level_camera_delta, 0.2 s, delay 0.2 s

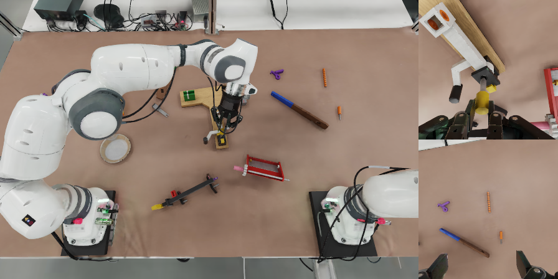R 567 423 623, 6 100 5, 99 -5 -14, 85. L 47 806 347, -21 83 -51, 93 1 -37, 19. Camera 934, -1 94 35, 100 1 0

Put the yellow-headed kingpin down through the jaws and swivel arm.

R500500500500500500501 L500508498500498500481
